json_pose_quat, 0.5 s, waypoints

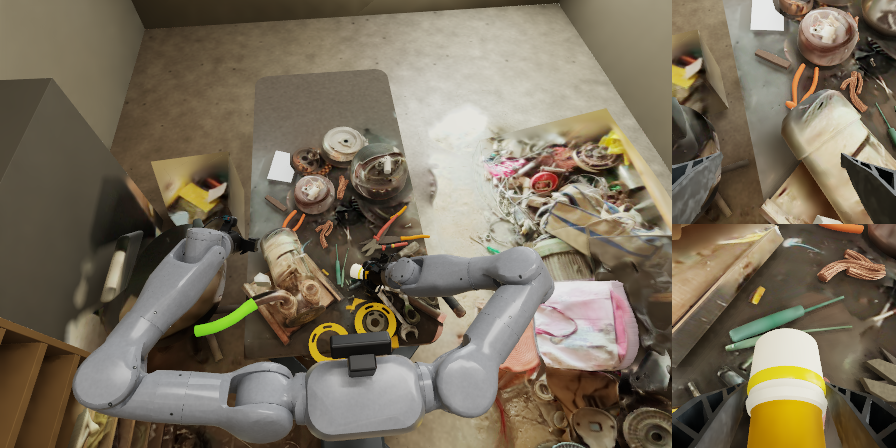R 417 -66 70, 43 47 -77, 85 -50 17, 47. L 462 296 283, 55 -15 -82, -28 -96 -1, 83. Camera -98 47 1282, 51 -3 -86, -8 -100 -2
{"right": {"position": [0.417, -0.066, 0.070], "rotation": [0.095, -0.801, -0.492, -0.327], "gripper": 0.047}, "left": {"position": [0.462, 0.296, 0.283], "rotation": [0.035, 0.945, -0.135, 0.297], "gripper": 0.083}}

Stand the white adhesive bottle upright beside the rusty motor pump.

{"right": {"position": [0.398, -0.057, 0.098], "rotation": [-0.013, -0.607, -0.729, -0.317], "gripper": 0.035}}
